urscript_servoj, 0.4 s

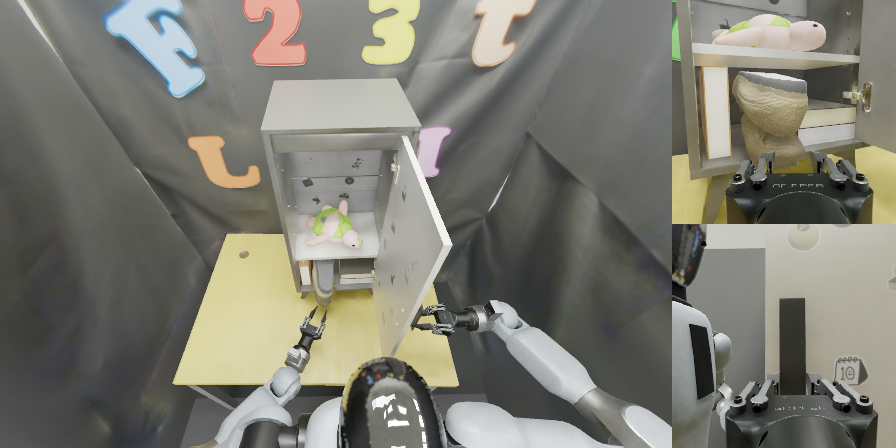R joints -23 -3 -29 114 94 18 -76, 278 -157 498, -7 98 17, 100 7 0, 30. L joints 90 -44 -4 -116 -28 -13 -17, 454 126 185, 92 -38 -6, -38 -92 1, 43. Camera -40 72 1266, 67 -1 -74, -1 -100 0
servoj([-0.4063, -0.0469, -0.5084, 1.9868, 1.6397, 0.3191, -1.3266]) # right
rq_move(180) # right
servoj([1.5761, -0.7699, -0.0702, -2.0247, -0.4923, -0.2190, -0.3011]) # left
rq_move(147) # left

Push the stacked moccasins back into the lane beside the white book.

servoj([-0.4062, -0.0478, -0.5084, 1.9815, 1.6417, 0.3194, -1.3186]) # right
rq_move(255) # right
servoj([1.5625, -0.7481, -0.0741, -2.0551, -0.5323, -0.1190, -0.3056]) # left
rq_move(150) # left
